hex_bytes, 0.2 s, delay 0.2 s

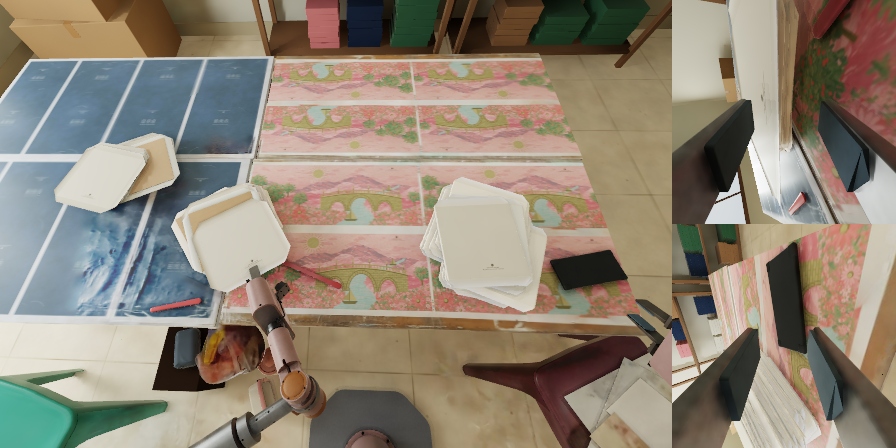R 617 652 107, 6 61 79, -3 79 -61, 32. L -212 701 202, -43 44 79, 21 90 -38, 43. Camera 757, -3 90 44, 100 3 0

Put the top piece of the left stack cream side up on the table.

8008008008008008009527EF7A085385E7E17FB85C
